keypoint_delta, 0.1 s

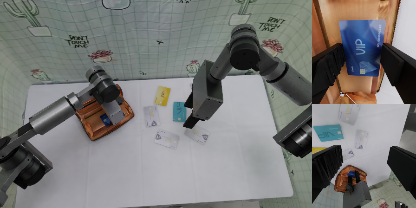R 105 640 236, -27 93 -25, -11 -29 -95, 69. L -172 804 292, -3 100 -3, 58 -1 -82, 53. Camera 832, 0 92 39, 100 0 0

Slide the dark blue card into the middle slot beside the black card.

R500500500500502504499499496 L501494500496501505503501494
